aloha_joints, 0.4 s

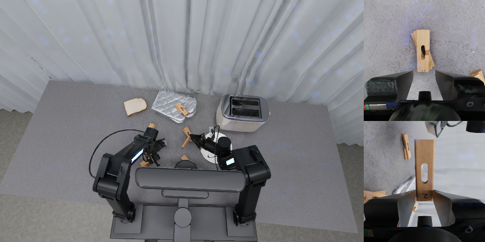R joints 14 119 34 67 -43 77, 370 -31 144, 50 83 -24, 14 20 97, 27. L joints -14 106 53 -35 0 41, 283 185 67, 0 0 -100, 82 57 0, 40. Camera 73 25 1054, 39 0 -92, 3 -100 1
[-0.247, 1.853, 0.930, -0.615, -0.009, 0.719, 0.48, 0.250, 2.077, 0.602, 1.174, -0.746, 1.347, 0.32]

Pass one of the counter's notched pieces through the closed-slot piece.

[-0.247, 1.853, 0.930, -0.615, -0.008, 0.719, 0.47, 0.250, 2.074, 0.598, 1.186, -0.749, 1.341, 0.18]
